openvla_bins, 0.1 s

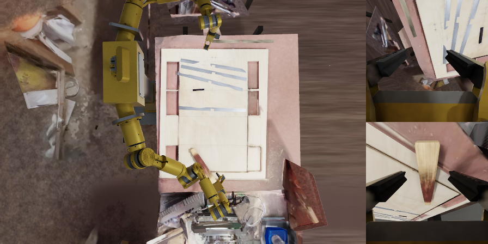R 179 367 1945, -16 -25 96, -85 53 0, 91. L 154 -507 1835, -5 0 100, -30 95 -2, 90. Camera 2025, -2 -4 -100

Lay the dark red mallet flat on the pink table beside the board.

128 128 128 128 128 128 255 128 128 128 128 128 128 255
